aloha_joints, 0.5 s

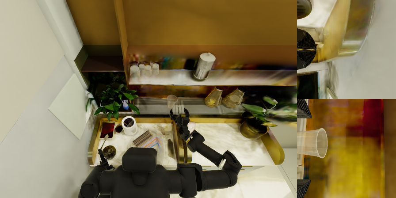R joints -21 -73 46 -119 -61 -17 -37, 569 -295 312, 100 9 1, 9 -100 0, 105. L joints 43 25 -23 -125 108 -62 -19, 283 374 98, 86 50 -12, 16 -4 99, 2. Camera -99 -36 1255, 63 -1 -77, -1 -100 0
[0.744, 0.441, -0.402, -2.177, 1.892, -1.083, -0.332, 0.02, -0.372, -1.282, 0.811, -2.074, -1.062, -0.300, -0.646, 1.00]

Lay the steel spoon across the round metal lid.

[0.893, 0.394, -0.412, -2.128, 1.978, -1.002, -0.582, 0.00, -0.372, -1.282, 0.811, -2.074, -1.062, -0.300, -0.646, 1.00]
